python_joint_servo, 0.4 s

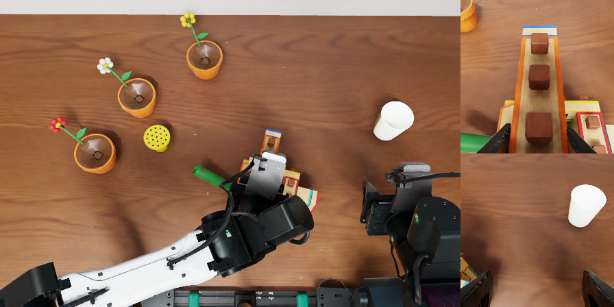R joints 5 25 37 -47 2 2, 207 -245 224, 81 1 -58, 2 -100 0, 61. L joints -68 81 54 -27 -39 -39, 236 -30 188, 77 -18 -61, -24 -97 -2, 31. Camera 24 31 901, 34 0 -94, 0 -100 0
right.servo_j([0.087, 0.442, 0.647, -0.826, 0.035, 0.027])
right.gripper.move(0.061)
left.servo_j([-1.186, 1.413, 0.950, -0.467, -0.680, -0.689])
left.gripper.move(0.031)

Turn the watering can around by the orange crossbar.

right.gripper.move(0.062)
left.servo_j([-1.238, 1.682, 1.251, -0.881, -1.012, -1.254])
left.gripper.move(0.000)
